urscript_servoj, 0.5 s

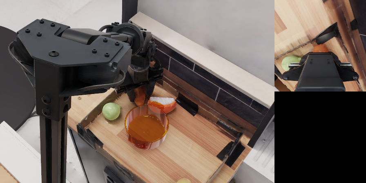R joints 22 22 22 1 44 -43, 299 122 25, 1 1 -100, 90 -43 1, 28. Camera -5 -151 619, 42 38 -82, 68 -74 0
servoj([0.3800, 0.3762, 0.3876, 0.0250, 0.7740, -0.7463])
rq_move(128)

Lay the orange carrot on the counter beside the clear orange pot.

servoj([0.3941, 0.3809, 0.3875, 0.0159, 0.7701, -0.7416])
rq_move(255)
